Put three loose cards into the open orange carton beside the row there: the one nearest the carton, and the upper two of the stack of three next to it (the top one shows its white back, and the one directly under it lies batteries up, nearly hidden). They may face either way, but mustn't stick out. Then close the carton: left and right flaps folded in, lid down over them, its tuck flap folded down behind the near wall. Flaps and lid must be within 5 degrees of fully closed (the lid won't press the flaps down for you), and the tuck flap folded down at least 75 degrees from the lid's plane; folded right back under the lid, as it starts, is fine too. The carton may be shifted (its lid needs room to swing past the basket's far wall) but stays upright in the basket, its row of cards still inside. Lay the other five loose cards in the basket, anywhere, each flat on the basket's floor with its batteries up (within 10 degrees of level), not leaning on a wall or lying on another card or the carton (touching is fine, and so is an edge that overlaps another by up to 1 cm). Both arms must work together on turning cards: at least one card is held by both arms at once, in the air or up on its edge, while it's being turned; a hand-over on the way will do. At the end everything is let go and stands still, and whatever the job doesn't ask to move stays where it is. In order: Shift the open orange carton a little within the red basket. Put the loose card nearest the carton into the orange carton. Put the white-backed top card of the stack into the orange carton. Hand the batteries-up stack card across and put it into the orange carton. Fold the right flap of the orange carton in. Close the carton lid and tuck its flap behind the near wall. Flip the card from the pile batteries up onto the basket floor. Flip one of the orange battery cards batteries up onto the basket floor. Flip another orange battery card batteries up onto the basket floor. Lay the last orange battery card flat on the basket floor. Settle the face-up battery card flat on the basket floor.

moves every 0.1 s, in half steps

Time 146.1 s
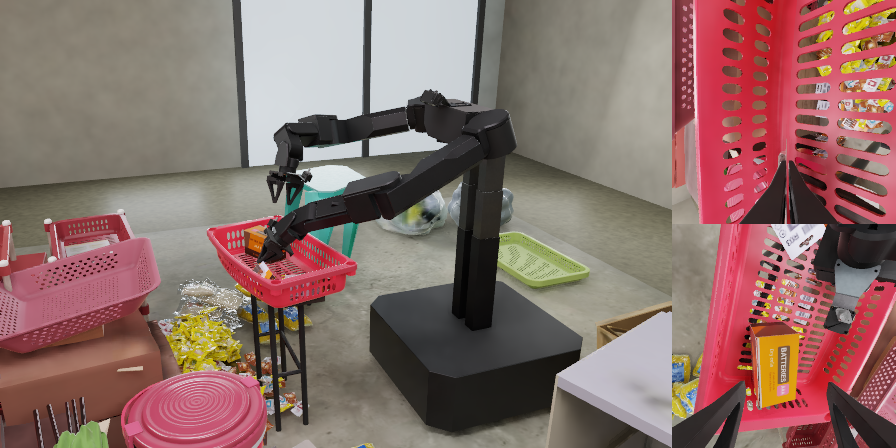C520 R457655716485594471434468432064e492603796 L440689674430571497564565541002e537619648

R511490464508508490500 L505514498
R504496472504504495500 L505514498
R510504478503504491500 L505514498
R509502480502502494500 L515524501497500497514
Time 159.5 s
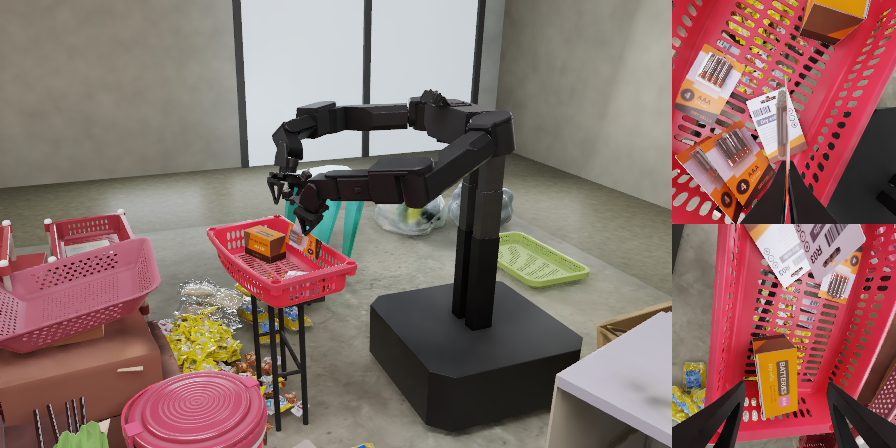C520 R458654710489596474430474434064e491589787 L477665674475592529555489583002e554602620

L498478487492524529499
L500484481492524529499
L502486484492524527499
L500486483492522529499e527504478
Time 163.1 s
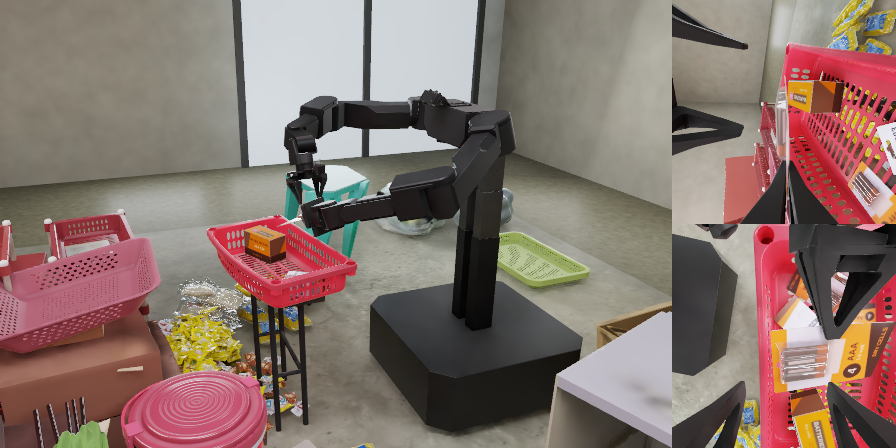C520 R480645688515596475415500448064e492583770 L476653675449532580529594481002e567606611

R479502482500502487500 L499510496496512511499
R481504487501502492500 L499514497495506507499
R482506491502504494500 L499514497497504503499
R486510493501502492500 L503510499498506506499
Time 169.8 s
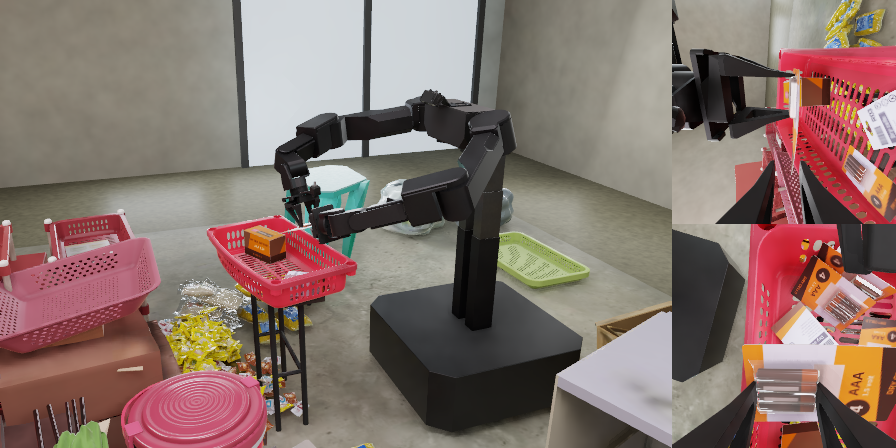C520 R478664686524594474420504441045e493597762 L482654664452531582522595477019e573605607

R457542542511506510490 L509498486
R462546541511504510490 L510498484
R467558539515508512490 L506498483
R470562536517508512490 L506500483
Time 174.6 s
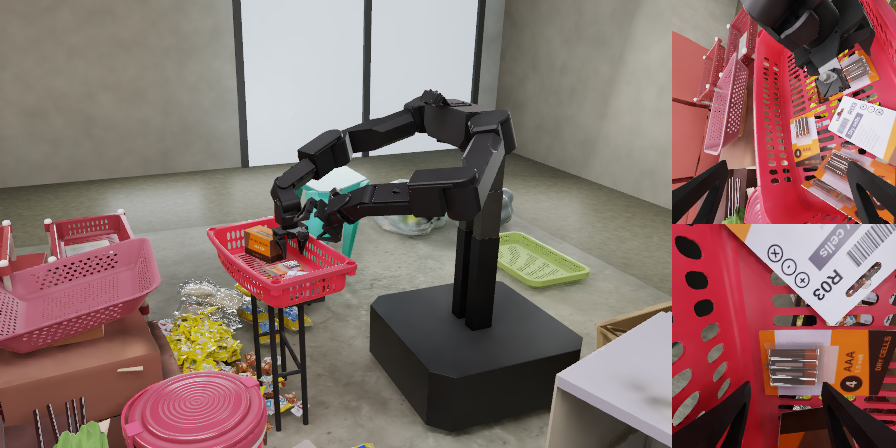C520 R465694702509600498413508452056e496609754 L477656661426553541566568531093e577605605

R484436522489514494500 L481504559513486488500
R480434527488516493500 L489516560512488485500
R492426523486520486500 L485518552512480479500
R485436524488516491500 L485512552510486484500
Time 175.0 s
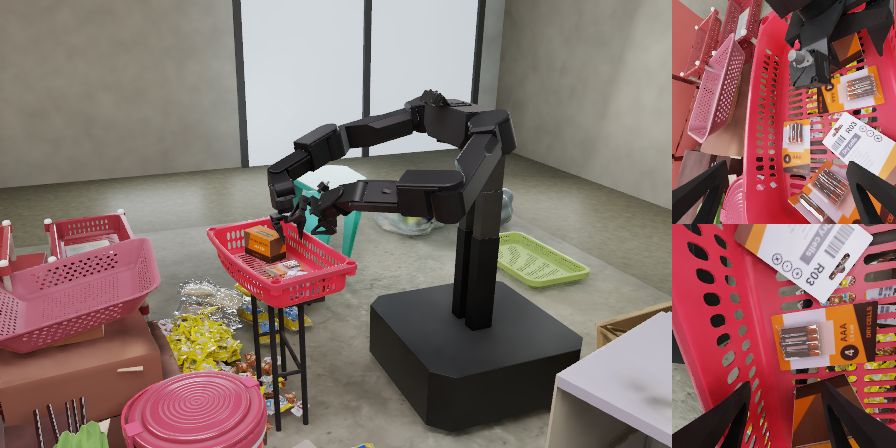C520 R464683706517598490408512463056e493606766 L473656669426559534568560543093e570608609

R478436537486518491500 L480512561512484483500
R486432540483524483500 L480518556514476478500
R485448537488514491500 L484516550510486484500
R479454546488516491500 L487520548511486483500
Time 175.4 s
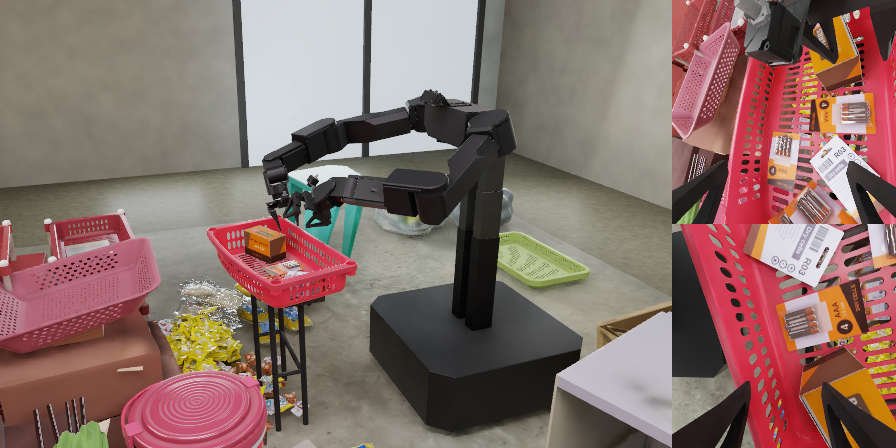C520 R462674712525594479405519475056e491603777 L469657677429565527567550555093e562611615

R487452547483520481500 L483528534513472477500
R486452557483520481468 L487538531513470475500e469548538
R477462564488522485468 L500550534516474474500e476552536
R487470542489514490481 L506558513518470474500
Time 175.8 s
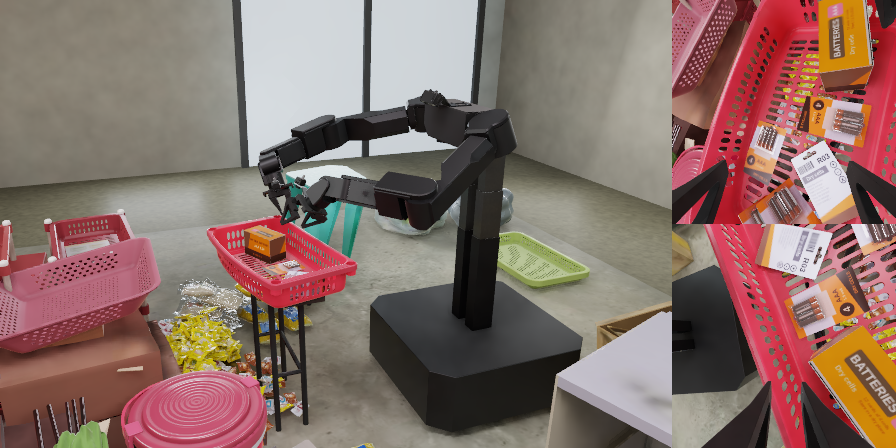C520 R460668721533588466406530486022e491603787 L467662681435574517559536572093e557617621

R494478523493508495500 L510562497514470473500
R499482508494502498500 L509558499514470473500
R500488506 L509560503514470473500
R497488508 L510560508514472473500
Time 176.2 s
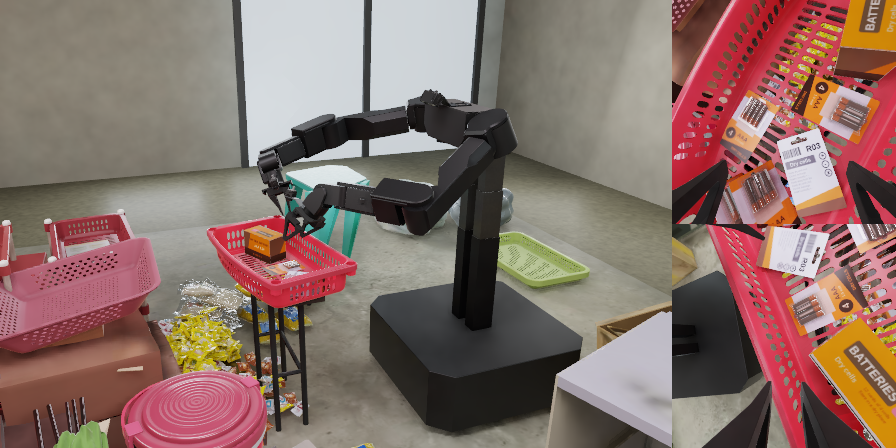C520 R460666722534587464406531488022e491602789 L468671678445583509546522586093e555623625

R497488508e499480504 L511562506514470473500
R497490508e499478504 L511562504514470473500
R495488515 L511562504515470471500
R495486509 L509560503513474475500
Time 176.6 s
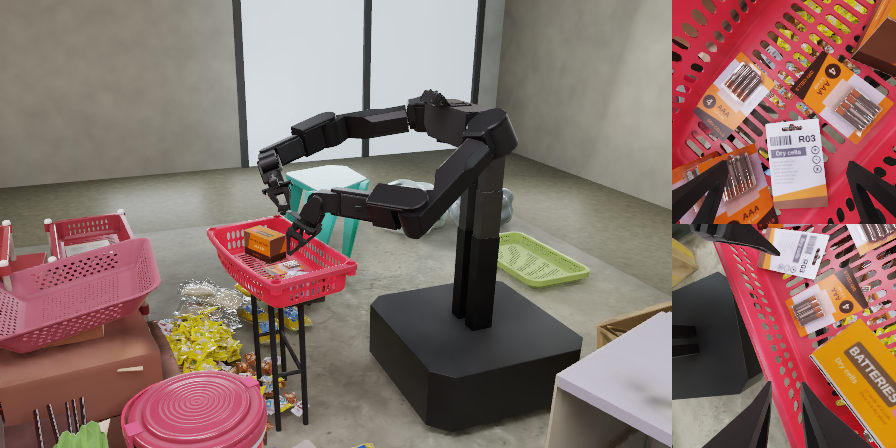C520 R460666722534587464406531488022e491601788 L469681676458590504529509595093e553627630

R495488509 L506554506511480481500e495536530
R495486507 L508548507510484484500e497534525
R495486507 L505542510508490490500
R495486507 L501534509505494493500
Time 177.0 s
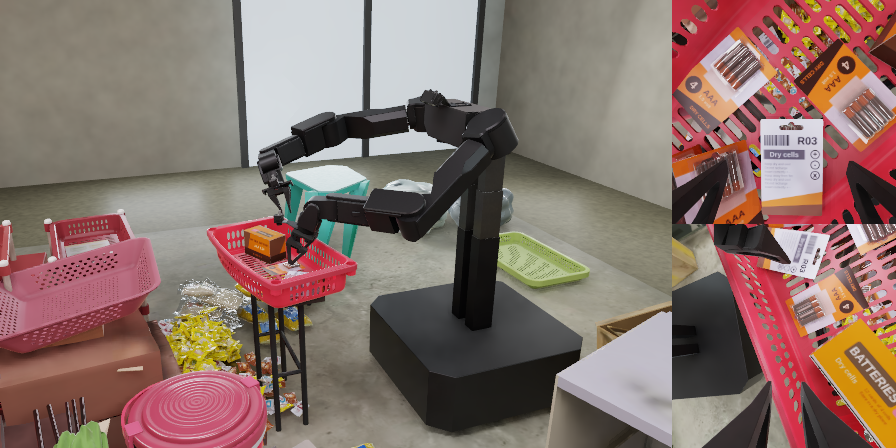C520 R460666722534587464406531488022e491600788 L468687675464593504520504598093e552631634

R495486507 L501530509504496495500
R495486507 L504532512504498495500
R495488509 L506532513505498493500
R495490507 L506532513504498495500
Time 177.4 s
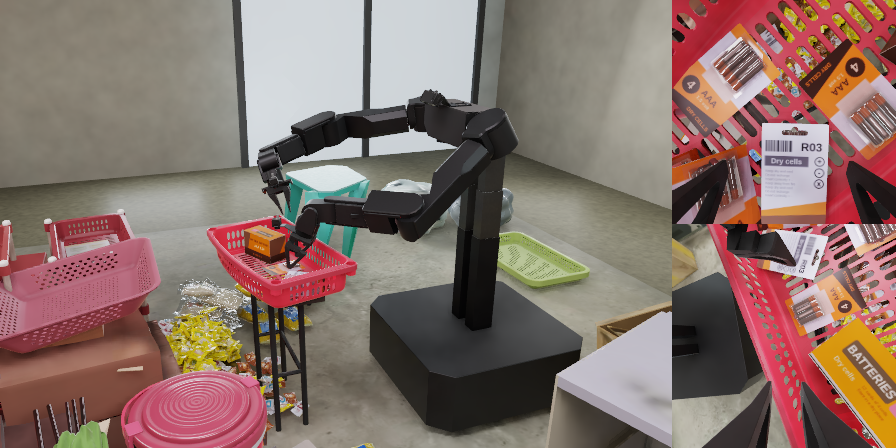C520 R459665722533587463406531488022e491600789 L467689675464593503518504598093e551632635

R498494506e500486500 L505530515504500495500
R499496502e499486497 L507526515504500495500
R498496506 L508522513
R500496500 L510518514
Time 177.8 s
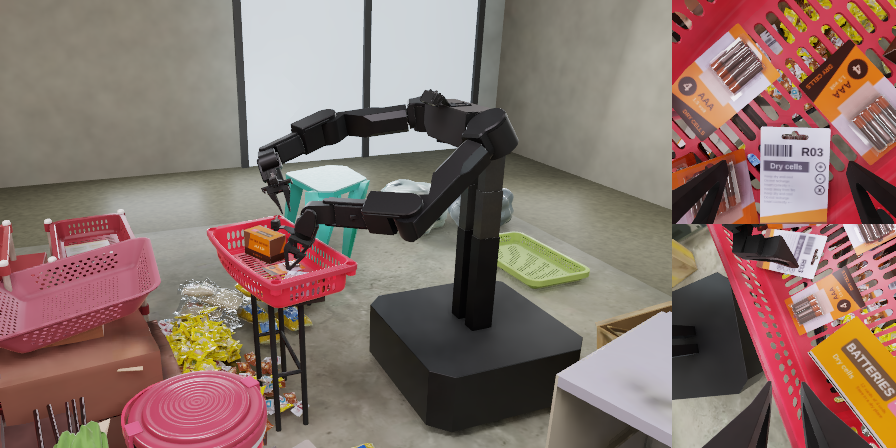C520 R459665723533587463406531488022e491598788 L467691675464593503518503598093e551632636

L510518514504500495500
R499496502 L510518514
L509514512
L507510509
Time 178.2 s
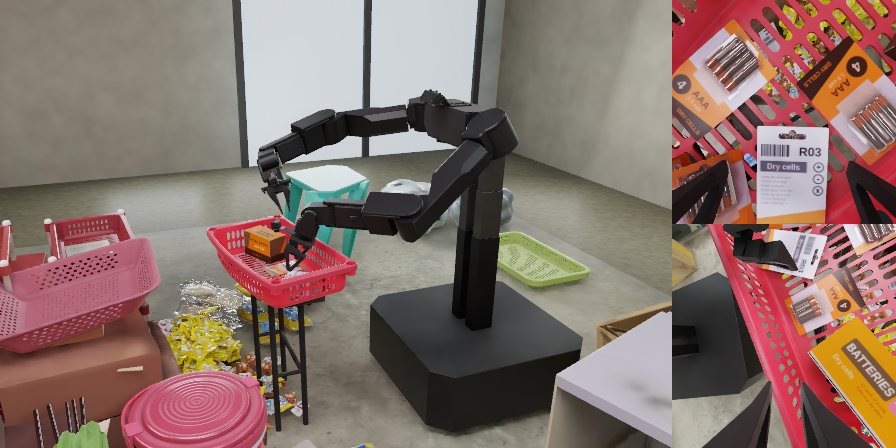C520 R459665723533587463406531488022e491598788 L467692676465594504518503598093e551633636

L507510509
L507510509
L507510509
L507510509
L505508508
L502502507
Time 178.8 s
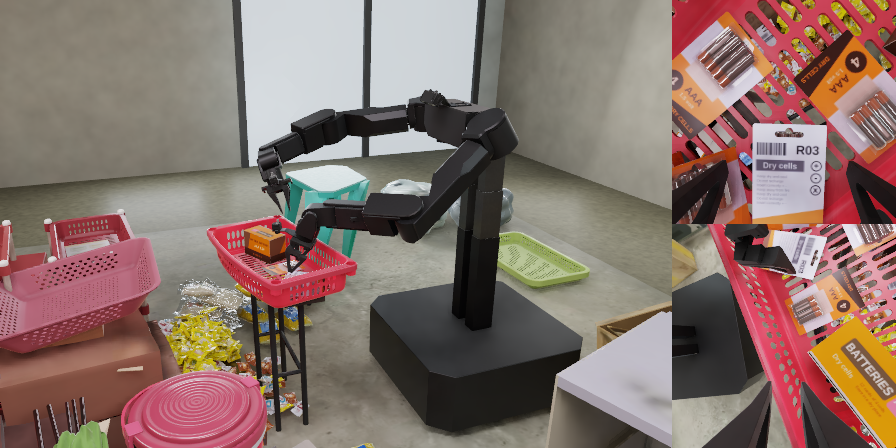C520 R459665723533587463406531488022e491598789 L468693676466594504518502598093e551634636

L501500504
hold
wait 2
L496516501
L490530503498502499500
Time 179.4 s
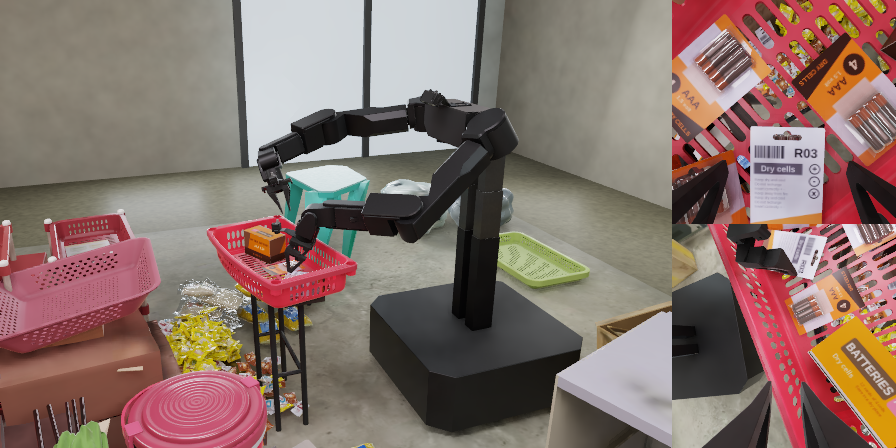C520 R459665723533587463406531488022e491598789 L467694677465594505518501598093e550634637

L496530501
L494526498
L493526495
L495528496
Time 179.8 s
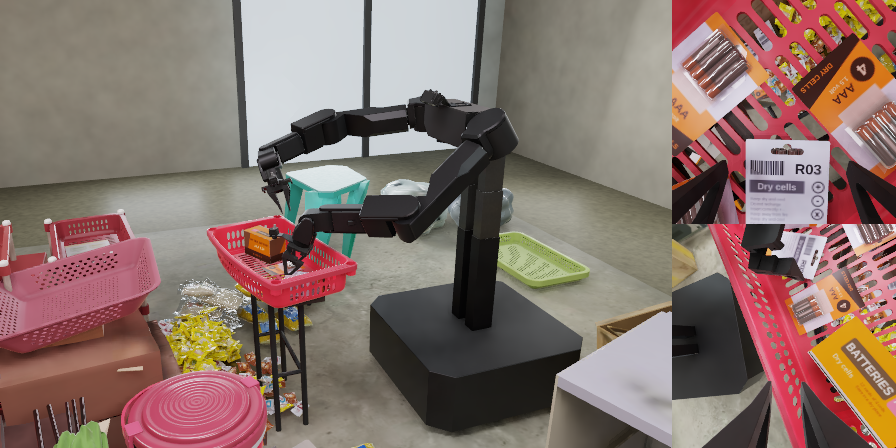C520 R459665723533587463406531488022e491598789 L465698677465594505518501598093e549635640

L499522497
L499518497
L497518497
L498520499
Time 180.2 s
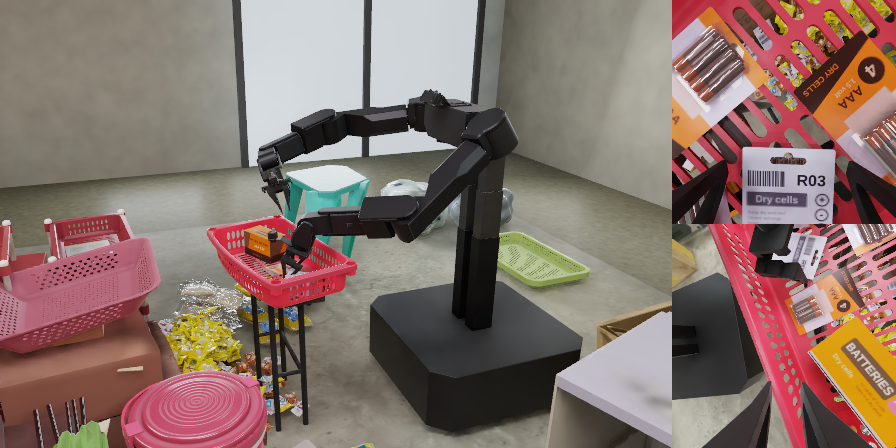C520 R459665723533587463406531488022e491598789 L464701677466594505518501598093e548636642

L500520500
L501518498
L499514497
L499510497
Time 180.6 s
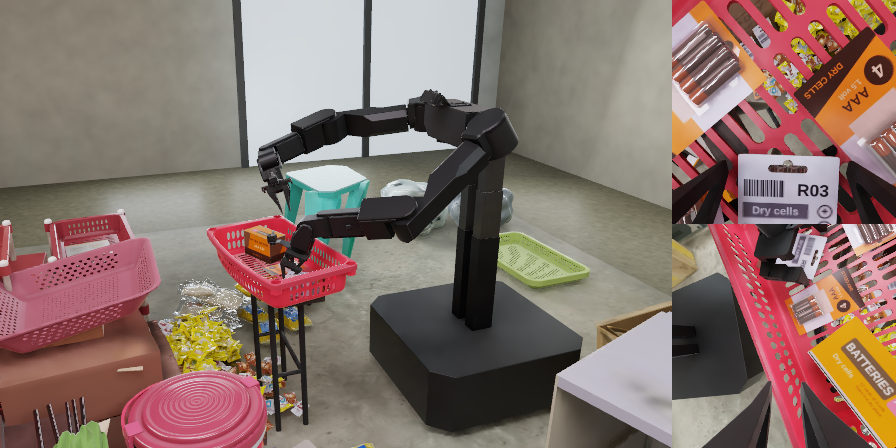C520 R459665723533587463406531488022e491598789 L464703677466594505518501598093e548636643

L501508498
L503506499
L503504499
L503504499
L503504499
L503504499
L503504499
hold
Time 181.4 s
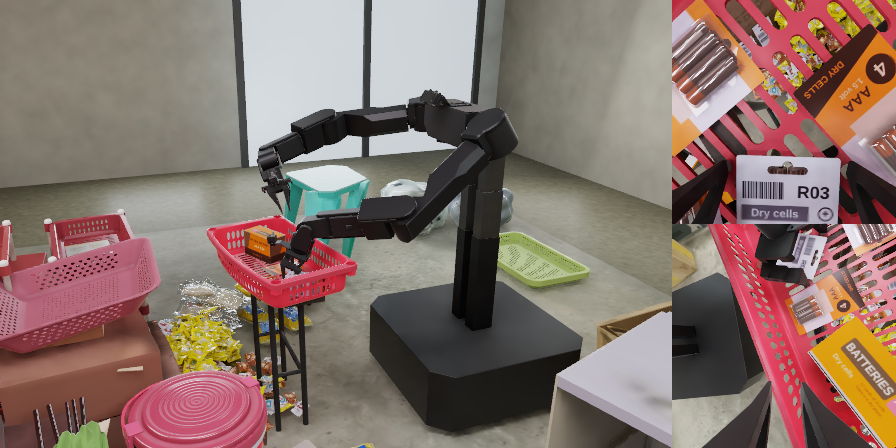C520 R459665723533587463406531488022e491598789 L464703677466594505518501598093e548636643

hold
hold
L501502498500500500470
L501502498500500500470
L501502496498500499482
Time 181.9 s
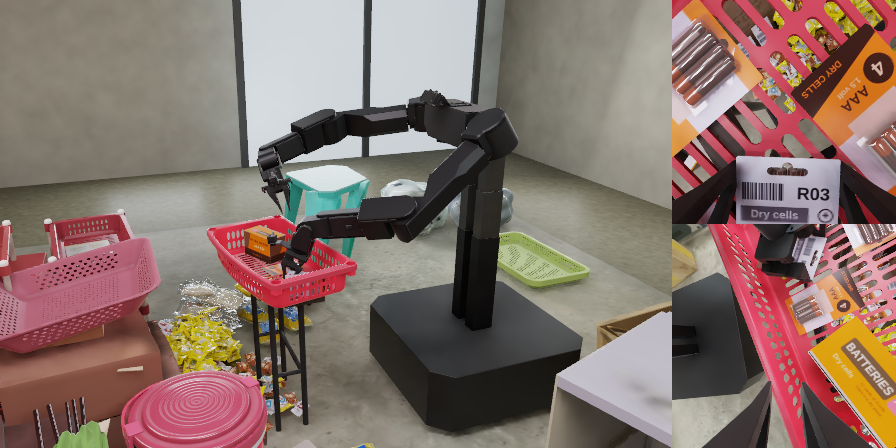C520 R459665723533587463406531488022e491598789 L464704678466594505519501598075e548636643

L501502496498500499489
L499500497500500500489
L499502497500500500489
L499502496
L499502496
L499502496
hold
L496478492
L491456490
L487434489496508505490
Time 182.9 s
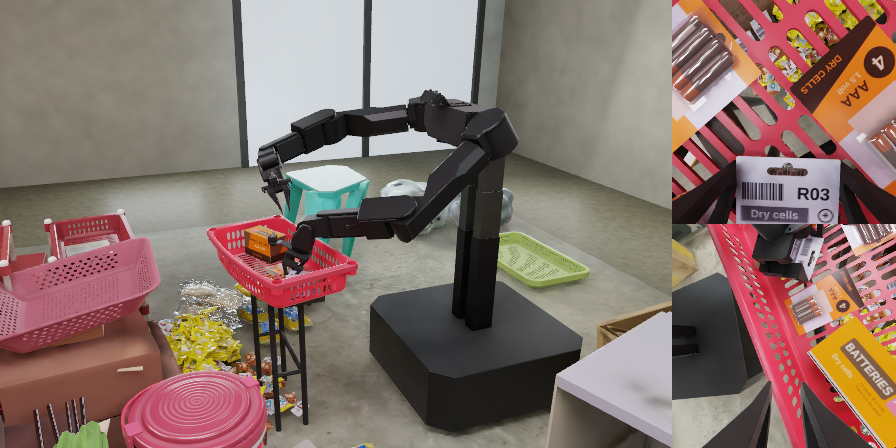C520 R459665723533587463406531488022e491598789 L465703678469595505520501598075e548635642

L483420488494516511490
L483410481488526515490
L491414478486532516490
L495420477481534517490
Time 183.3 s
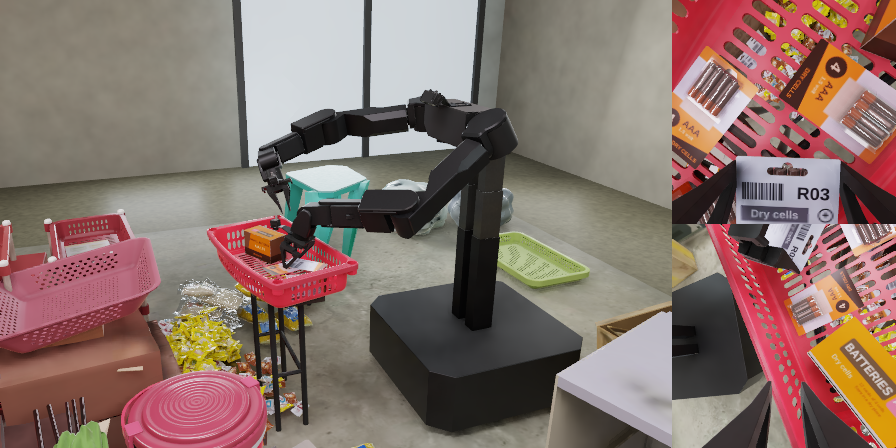C520 R459665723533587463406531488023e491598789 L465691678465593507538508592075e548629637

L495420477481534517490
L494418481483534517490
L494416481483534517490e512458462
L497418480483534517490e513458464
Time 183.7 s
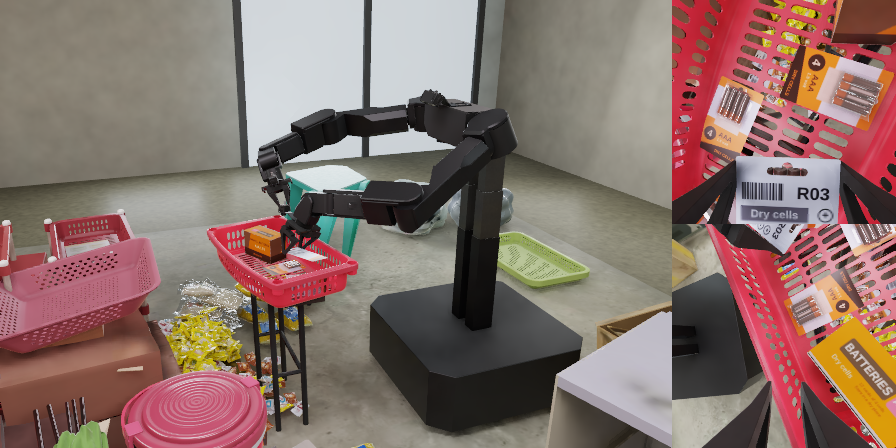C520 R459665723533587463406531488023e491598789 L467681678460591507560520577075e550622631

L498418482486534516490
L494410476482534519490
L490410475482532521490
L498428482483534517490
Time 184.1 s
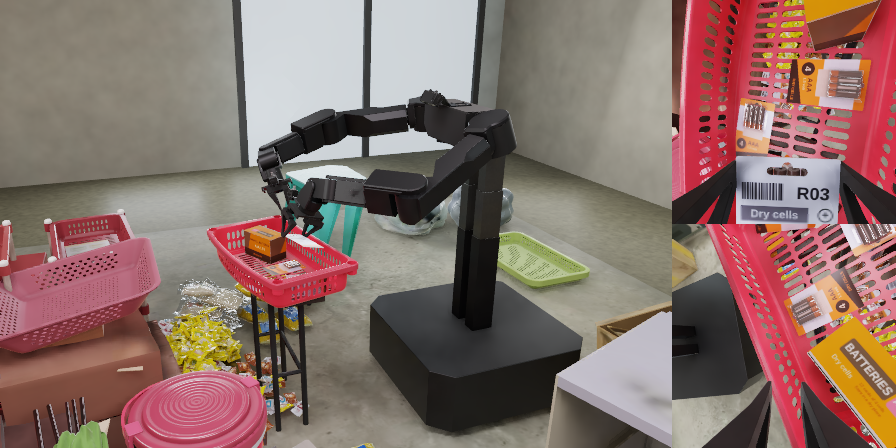C520 R459665723533587463406531488023e491598789 L468668678454588511576532557075e551614626

L503438486482534515490
L504452489481532517490
L505460493483532517490
L511474500484534515490
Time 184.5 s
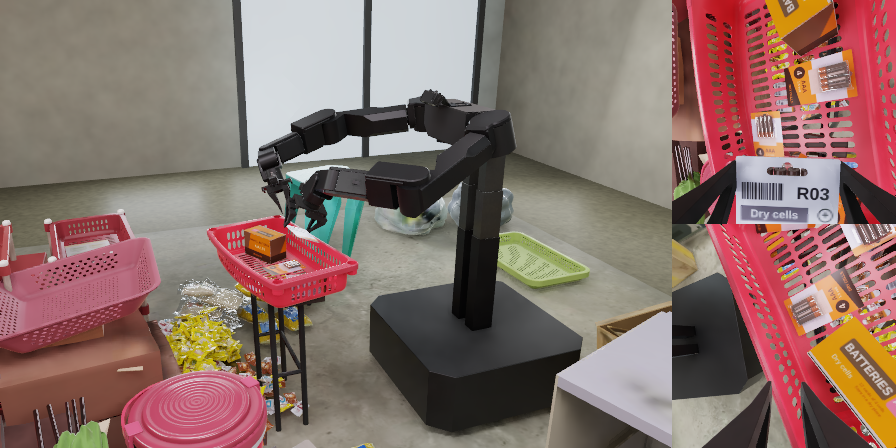C520 R459665723533587463406531488023e491598789 L470664679450586515584543533075e552609623

L509476499481534517490
L509474499484534515490
L508472501484534515490e509482488
L509472499483532517490e509484488
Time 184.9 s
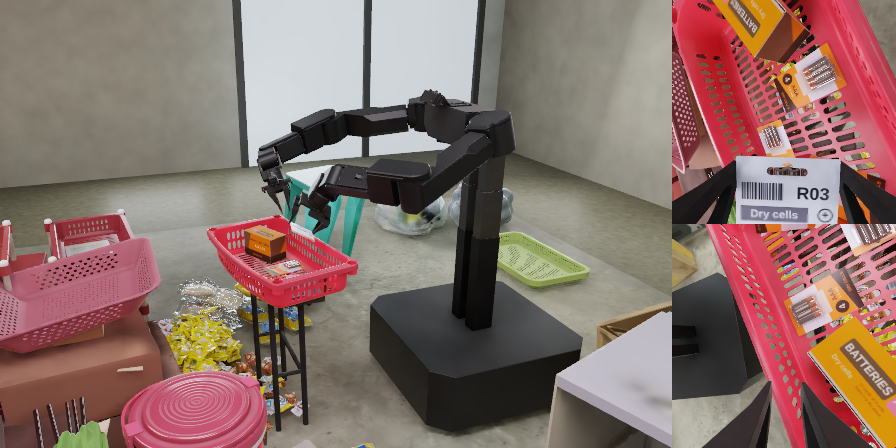C520 R459665723533587463406531488023e491598789 L473664682448584519586552505075e552606622

L509474505486532516490
L511476504484534515490
L508472503484534515490
R504480476495510492500 L509474499484532514490
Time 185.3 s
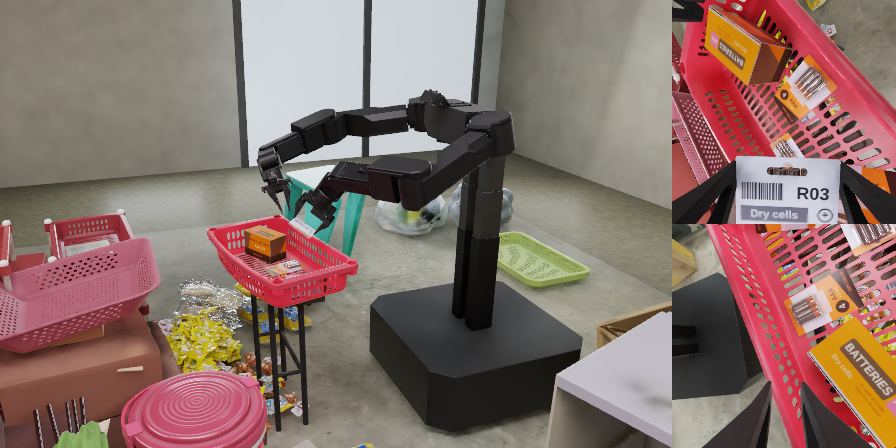C520 R459664722534586461406532489023e491598789 L476663686448581526579557479075e552604622

R510460455489520483500 L507476498484528515490
R510464459491512488500 L504476495489520513490
R513462458491512488500 L505476498490522511490
R512456449489520483500 L504476495486526514490
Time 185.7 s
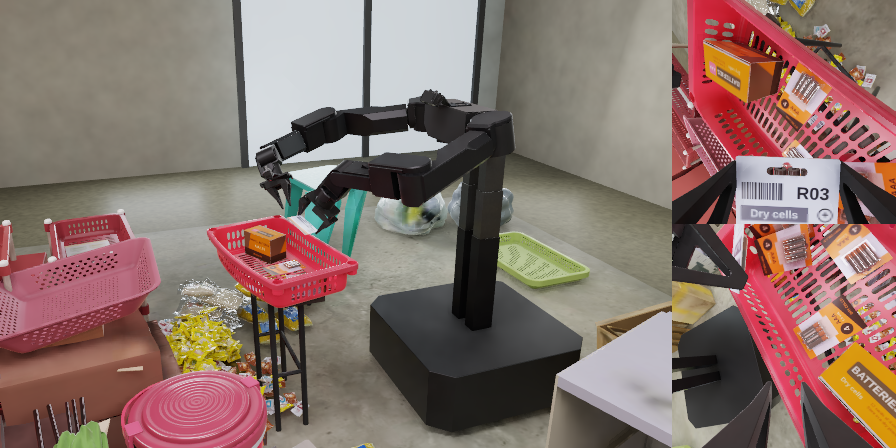C520 R460657714537579451409542500023e491596789 L479663689448580530570560461075e552601622

R514458456489512490500 L502474494489520513490
R512456455487512489500 L506476496489520513490
R510452448486520484500 L505478498486526514490
R511460457490514488500 L505478498490522511490
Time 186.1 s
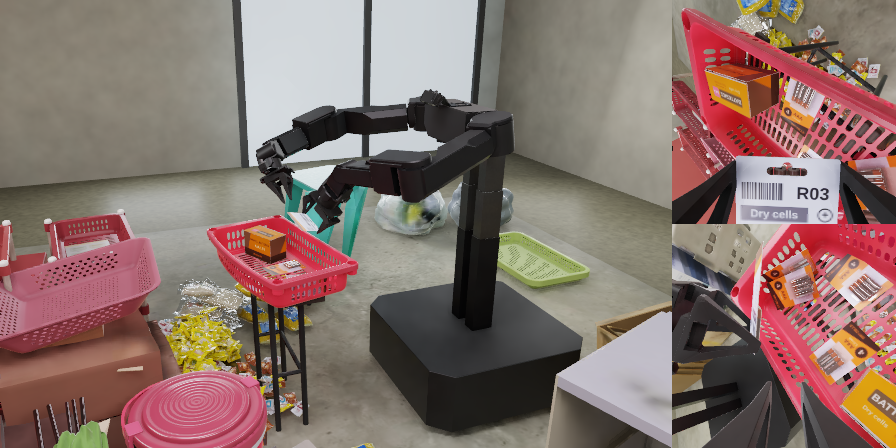C520 R462649705537571440415551508023e491595789 L481663691450580534559560446075e552598622

R516456457490512488500e501514509 L500470494489520513490
R510458455488516487500e501524509 L499466491488522515490e507474492
R519464454486512486500 L499464491490520511490
R517498476495506490500 L495468490493510508490
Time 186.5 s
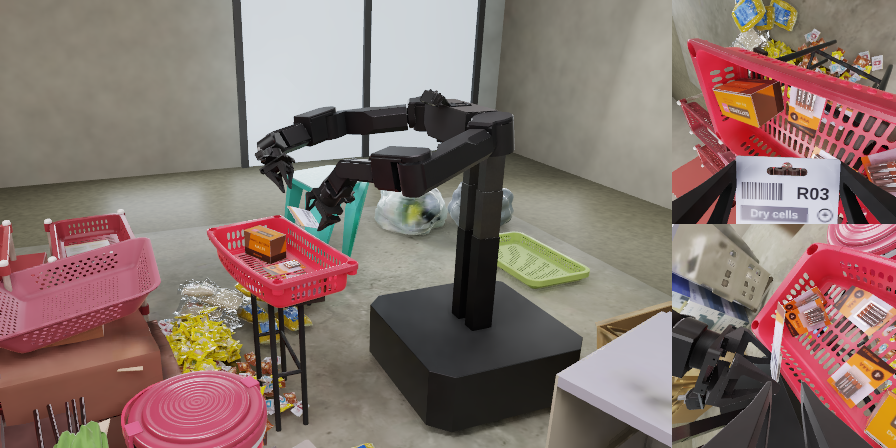C520 R462638697535564431419558512023e491595791 L483661692452580537548559435075e552595622

R516502478495504492500e501532503 L492466487492510510490
R513498475495508490500e501538503 L491466488494512511490
R518496474493506489500 L492466487494510511490
R517498476496502492500 L491468484492508510490
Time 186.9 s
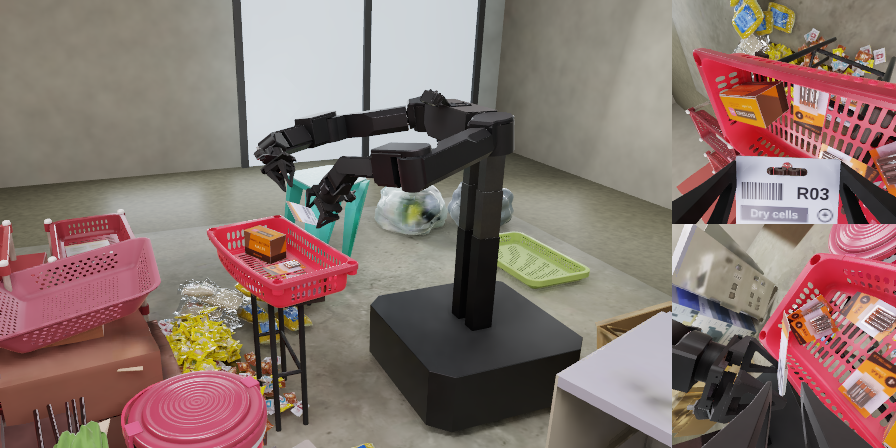C520 R463636694534560428423562515023e491599792 L483659692453580538541558430075e552592622

R514498478498502495500 L492470482495506509490
R512498479496502494500e502532494 L490470486495504509490
R515492476496502494500e502538494 L491468484495506509490
R517496470493504491500 L492466487494508511490
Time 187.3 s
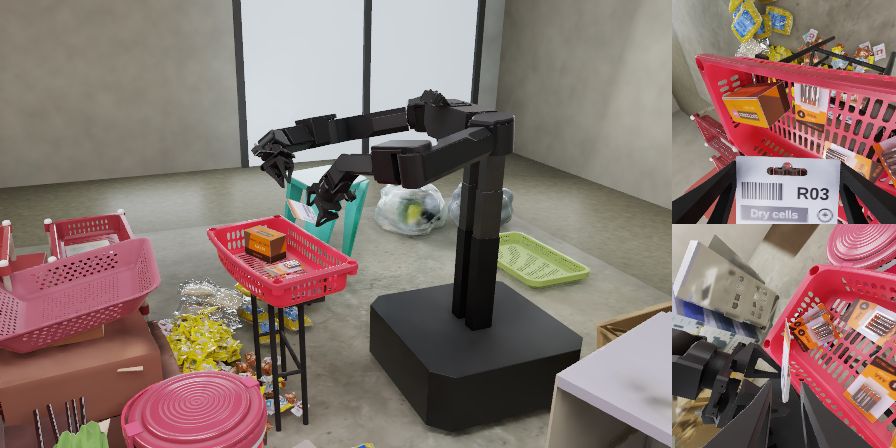C520 R462633693532557424426565518023e492602793 L482657692453580539537557427075e552590622

R523504472496498494500 L491468484495504509490
R521508476499494497500 L493476485497502508490
R518510481 L492478487497500508490
R516510480 L493480485496498505490
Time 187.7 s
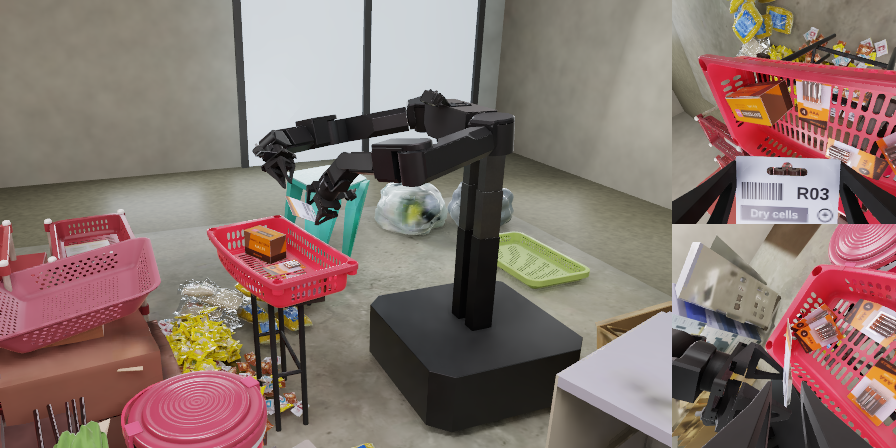C520 R463633692532557424426565518023e492602793 L482656691453579539535557426075e552588621

R513510481 L494480487498500506490
R513510481 L493478489498500506490
R513510481 L493478489498500506490
R512510483 L491478488497500508490
R512510483 L491478488497500508490
R512510483 L493478489498500506490
R512510483 L493478489498500506490
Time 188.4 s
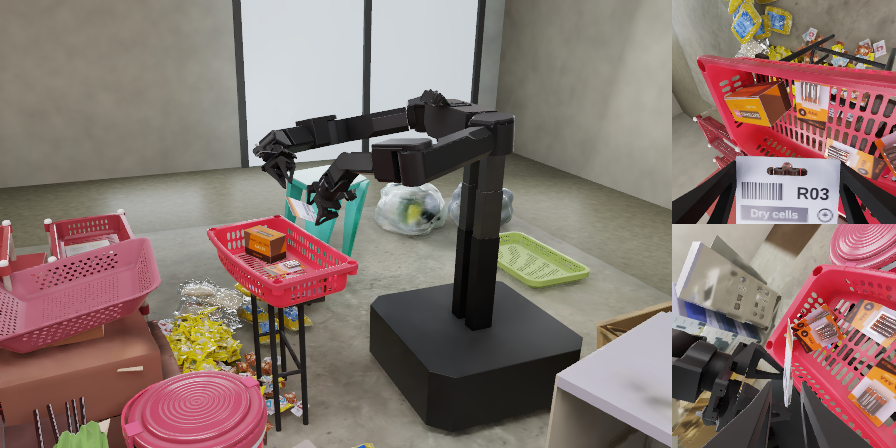C520 R463633692532557424426565517023e492602792 L482656691454580539536557426075e552588621

R512510483 L491478488497498508490
R511510487 L491478488497498508490
R504508495 L495478492
R500504500 L495478492
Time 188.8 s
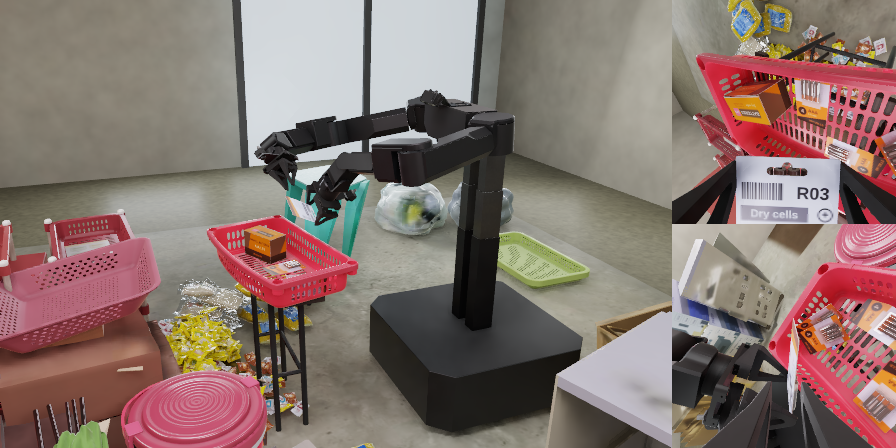C520 R465634690534556425427566516023e492603791 L482656691453579538535557426075e552588621

L495478492
L495478490
R503518492500502494500 L495478492
R507530486500502489500 L493478489
R511532487502502490500 L493478489
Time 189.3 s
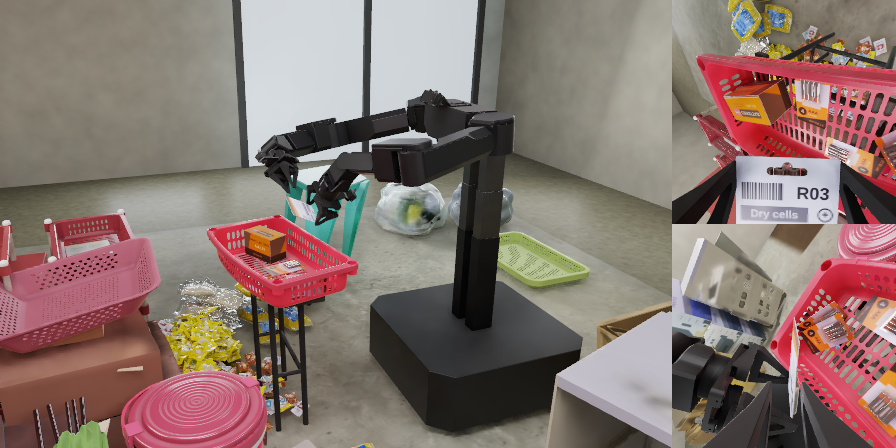C520 R467637688536555425429568516023e492606790 L482656691453579538535557426075e552588621

R507526488503502492500e505536487 L493478489
R502518490e504534489 L493478489
R504518482496502494500 L493478489
R502516488 L495482492
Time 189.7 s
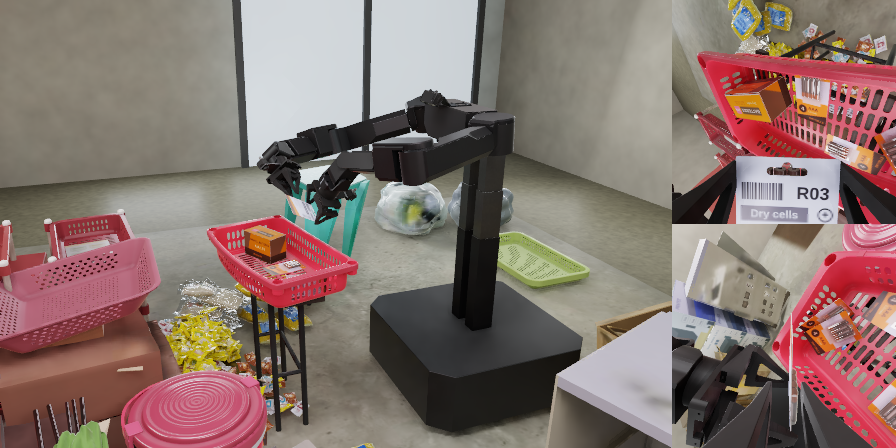C520 R469640686538554425431571516023e492611788 L482655690452579538535557426075e553588621

R498514493 L496490494
R496510492 L498496499
R500514489 L498496499
R502514490 L498496499
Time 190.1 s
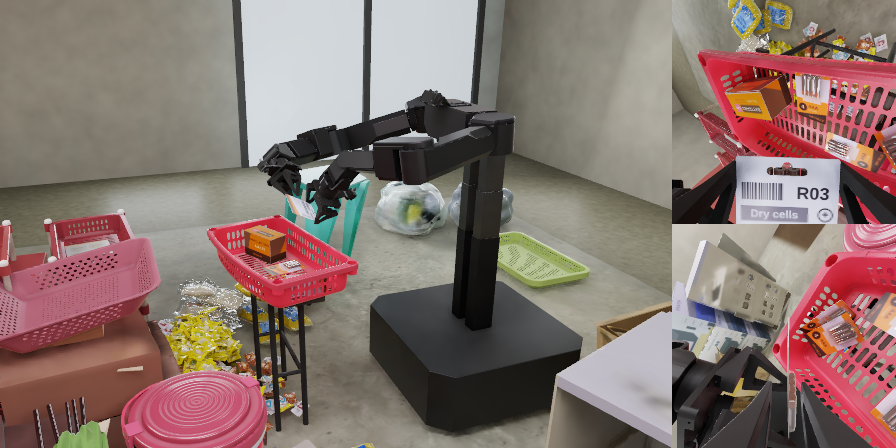C520 R469641684538553424431571515023e493612787 L482655690452579538535557426075e553587621

R501516492 L498496499
R498514495e503518492 L498496499
R497512497e503516492 L498496499
R498506495
